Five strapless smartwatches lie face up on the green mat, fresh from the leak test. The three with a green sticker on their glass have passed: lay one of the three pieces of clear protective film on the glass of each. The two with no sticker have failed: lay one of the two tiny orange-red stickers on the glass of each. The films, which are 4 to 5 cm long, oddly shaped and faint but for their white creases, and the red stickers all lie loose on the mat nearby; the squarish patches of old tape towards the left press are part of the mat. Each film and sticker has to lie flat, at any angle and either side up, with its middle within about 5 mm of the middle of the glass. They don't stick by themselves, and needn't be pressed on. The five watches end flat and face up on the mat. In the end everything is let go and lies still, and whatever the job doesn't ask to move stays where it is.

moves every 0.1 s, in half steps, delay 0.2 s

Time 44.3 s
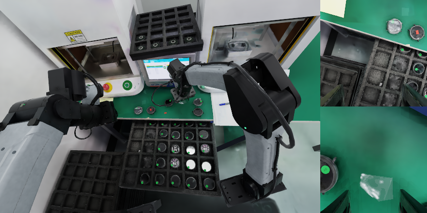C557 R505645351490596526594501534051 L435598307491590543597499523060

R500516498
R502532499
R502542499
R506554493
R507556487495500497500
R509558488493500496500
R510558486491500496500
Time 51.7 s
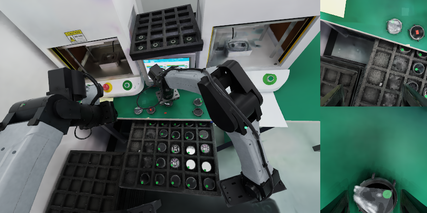C557 R487648351491596526594500533054 L435598307491590543597499523060

R500490498
R500478498
R500466498
R500454498
R502456492500480500496
R503458486500462500500
R501462471498430500490
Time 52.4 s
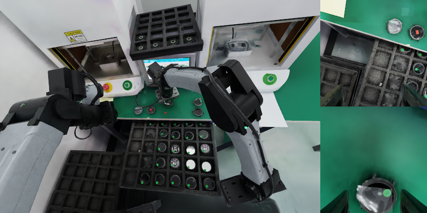C557 R486645352490596527594500533054 L435598307491590543597499523060

R497458462500404502492
R496462451499388504488
R497470446499380504491
R498482444497376503487
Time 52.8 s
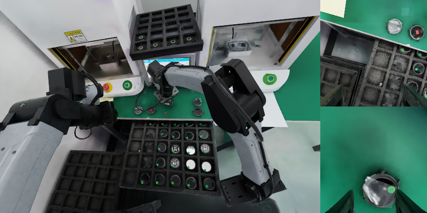C557 R485642349483596521576499565041 L435598307491590543597499523060

R495490439497372503492
R496492441497382503491
R497494446497394505494
R496500450495426505500
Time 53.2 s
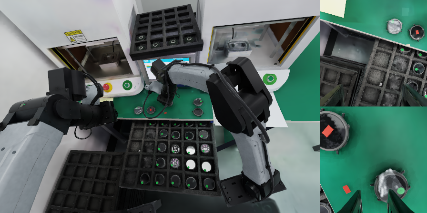C557 R483642343475596508528499596027 L435598307491590543597499523060

R496506451494454507500
R497512456493476504500
R500516457491486504500
R498502468492492506500
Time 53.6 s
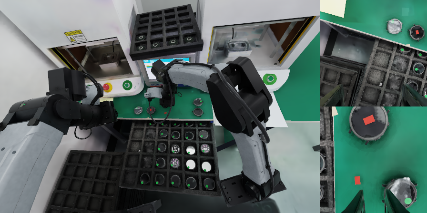C557 R483643339473596502502498600023 L435598307491590543597499523060

R496494476496494507500
R497490481496494507500
R497490479494494507500
R497486481494494507500
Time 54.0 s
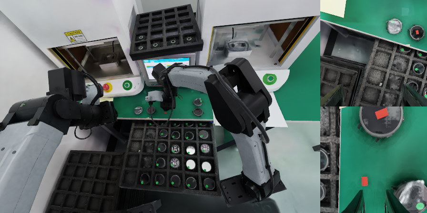C557 R483645337474597501500499600023 L435598307491590543597499523060

R497486481494494507500
R499488481495496505500
R500488485
R500486492
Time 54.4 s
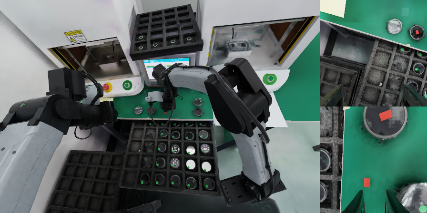C557 R483645336472596499498501600023 L435598307491590543597499523060

R501490496
R501498496
R503504497
R502506499
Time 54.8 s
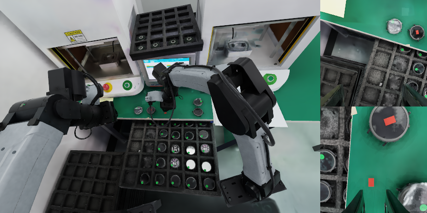C557 R482643335470595499498501600023 L435598307491590543597499523060

R502504499
R502504500
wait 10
R499518496500502500500
R498534491500504500500
R498542491
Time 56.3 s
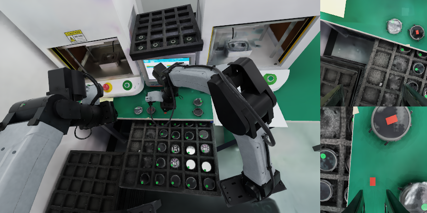C557 R483643335471596498498502600023 L435598307491590543597499523060

R494538500
R491530510506502501500
R493528511
R496530507
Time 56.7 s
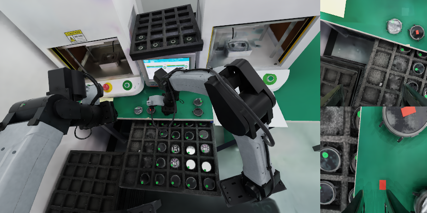C557 R483648333471596497498502600023 L435598307491590543597499523060

R499530506
R500526506
R501522504
R503520505
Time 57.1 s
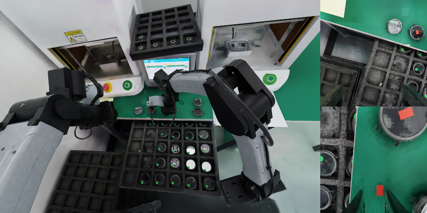C557 R482650333470595498498501600023 L435598307491590543597499523060

R503520505
R503520503
R503518503
R502510500
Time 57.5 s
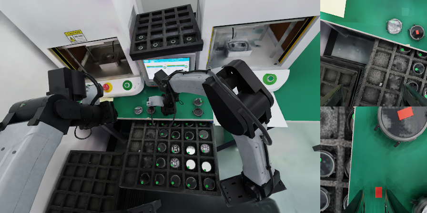C557 R482650333470595499498501600023 L435598307491590543597499523060

R501506502
R501506502
R501506502
R501504502
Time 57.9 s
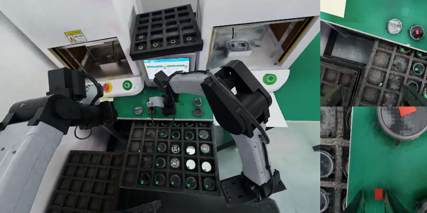C557 R483651333471596498499501600023 L435598307491590543597499523060

R501504502
R501504502
R500504502
R501504502500502500482
R501504502500502500482
R503504497498500500492
R501504496
R501504496
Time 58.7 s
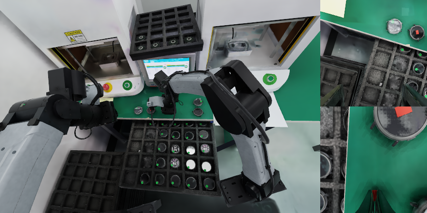C557 R482651334471596499499500600006 L435598307491590543597499523060

R503504497
R503486497498500500505
R503468497
R520448495498512500500
R534428494500526500500
R578414486500546502500
R616400481503564503500
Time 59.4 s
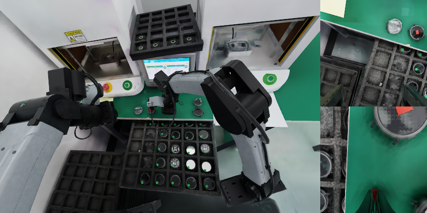C557 R484651333473596499503502600006 L435598307491590543597499523060

R644404486507576506500
R648418494511580507500
R627448495509570506500
R606468498509562506500
